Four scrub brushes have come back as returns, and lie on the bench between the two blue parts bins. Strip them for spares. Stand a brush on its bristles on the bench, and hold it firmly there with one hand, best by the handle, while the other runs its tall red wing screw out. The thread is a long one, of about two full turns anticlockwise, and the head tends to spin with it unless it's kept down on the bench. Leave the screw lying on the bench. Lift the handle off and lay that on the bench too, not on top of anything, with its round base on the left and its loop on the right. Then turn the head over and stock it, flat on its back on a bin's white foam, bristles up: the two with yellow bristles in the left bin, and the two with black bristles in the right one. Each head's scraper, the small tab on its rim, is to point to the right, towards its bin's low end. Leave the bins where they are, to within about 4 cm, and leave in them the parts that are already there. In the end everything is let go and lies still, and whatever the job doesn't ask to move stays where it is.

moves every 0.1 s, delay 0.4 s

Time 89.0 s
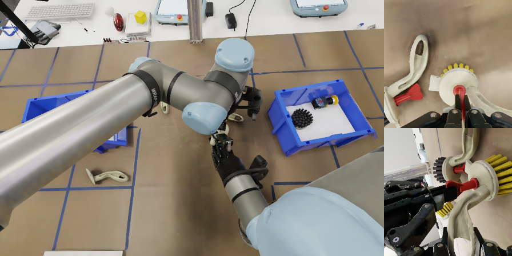C565 R511644310470534589485590460030 L519651323500600500499500400005

R501504499 L499497499500290500495
R500504499 L499497499500286500495
R500504499 L499497500500282500495
R500504499 L499497500500278500495
R500504499 L499497500500274500495
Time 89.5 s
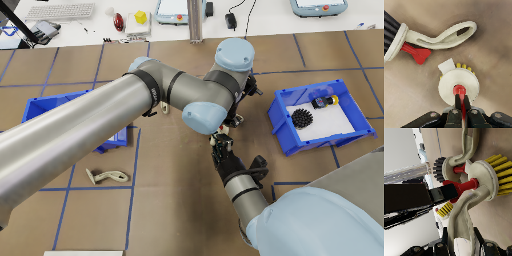C565 R511644310470534589485590460030 L519650323500600500571500430005

R501504499 L500497500500270500495
R501504499 L500497500500266500495
R500504499 L500496500500262500495
R500504499 L500496500500263500495
R500504499 L500496500500263500495
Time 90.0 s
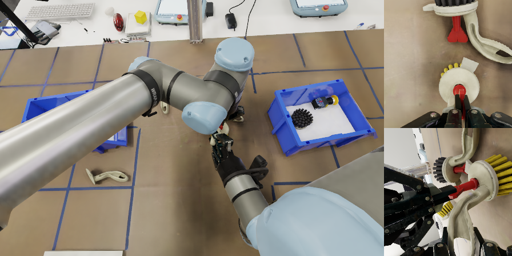C565 R511644310470534589485590460030 L519650323500600500599500512005

R500504499 L500497500500279500495
R501504499 L500497500500295500495
R501504499 L500497500500316500495
R500504499 L500497499500336500495
R500504499 L500497499500357500495
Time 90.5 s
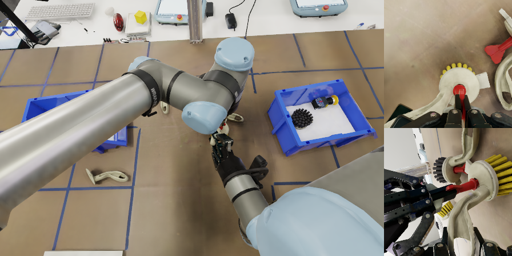C565 R511644310470534589485590460030 L519650323500600500553500585005

R500504499 L500498499500377500495
R500504499 L500498499500398500495
R501504499 L500498499500418500495
R501504500 L499498499500439500495
R500504499 L499498499500459500495
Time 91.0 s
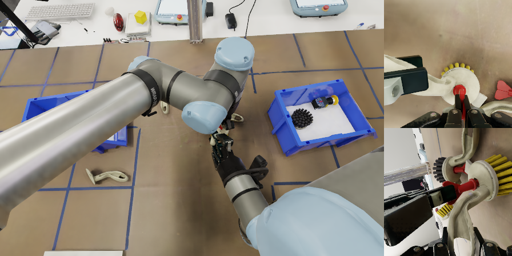C565 R511644310470534589485590460030 L519650323500600500467500594005

R500504499 L499498499500477500495
R500504499 L499498499500489500495
R500504499 L499498499500495500495
R501504499
R501504499
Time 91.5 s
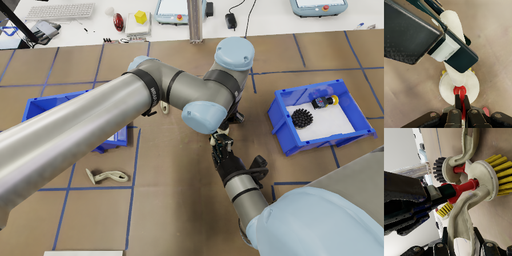C565 R511644310470534589485590460030 L519650323500600500412500548005

R500504500
R500504499 L500498499500496500495
R500504499 L500498499500492500495
R500504499 L500498499500473500495
R500504499 L500498499500456500495
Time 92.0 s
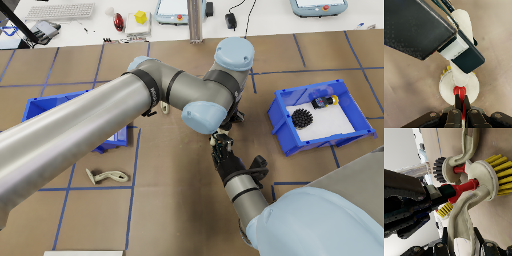C565 R511644310470534589485590460030 L519650323500600500409500542005

R501504500 L500498500500436500495
R501504500 L499498500500421500495
R501504500 L499498499500412500495
R500504499 L499497499500406500495
R500504499 L499497499500403500495
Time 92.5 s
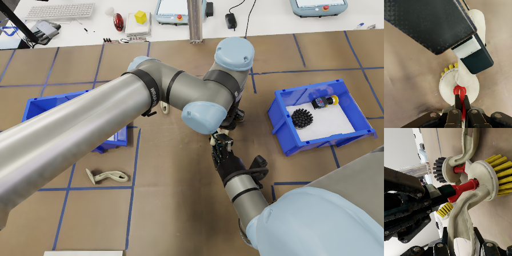C565 R511644310470534589485590460030 L519650323500600500403500524005

R500504499 L500497499500400500495
R500504499 L500497499500396500495
R501504499 L500497499500393500495
R501504499 L500497500500390500495
R501504499 L500497500500387500495
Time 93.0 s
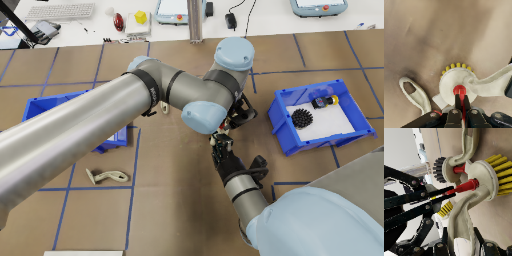C565 R511644310470534589485590460030 L519650323500600500418500443005

R500504499 L500498500500393500495
R500504499 L500498500500399500495
R500504499 L500497500500418500495
R500504499 L499496500500437500495
R501504499 L499492499500458500495
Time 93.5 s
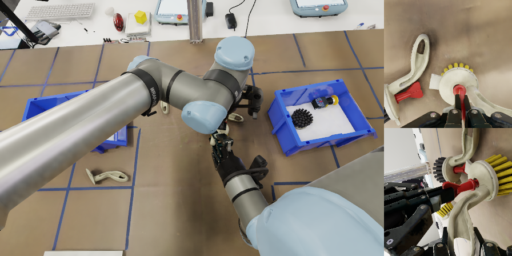C565 R511644310470534589485590460030 L519649323500600500492500400005

R501503499 L499487499500476500495
R501502499 L500481500500488500495
R500501499 L500476501500494500495
L500477501
R500501499 L500481501
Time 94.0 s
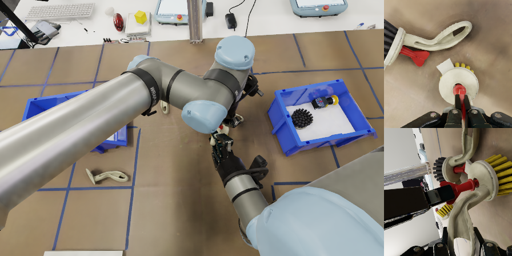C565 R511644310470534589485590460030 L519649323500600500561500421005

L501485501
L501489501
L501492501
L501494501
L500494501
